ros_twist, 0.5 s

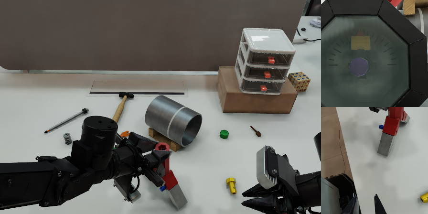R 246 -175 131, 22 77 -60, 96 -28 0, 18. L 356 -1 152, 58 -70 -41, 77 64 0, 32. Camera -43 1 606, 77 0 -63, 0 -100 0

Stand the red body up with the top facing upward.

right_twist: {linear: {x: 0.000, y: 0.000, z: 0.000}, angular: {x: 0.00, y: 0.00, z: 0.00}}
right_gripper: {position: 0.018}
left_twist: {linear: {x: -0.001, y: -0.001, z: -0.005}, angular: {x: 0.00, y: 0.00, z: 0.00}}
left_gripper: {position: 0.000}
